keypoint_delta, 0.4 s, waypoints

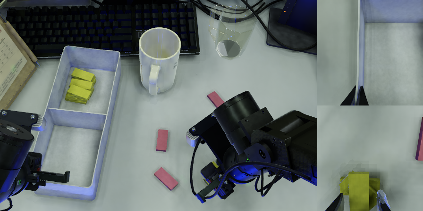R 147 682 260, -15 97 18, 78 0 63, 34. L -196 651 264, 7 83 56, 99 0 -13, 2. Camera 711, 4 86 51, 100 -4 0

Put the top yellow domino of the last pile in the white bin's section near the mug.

R499500500502500505495500500 L500500500496501500505501499
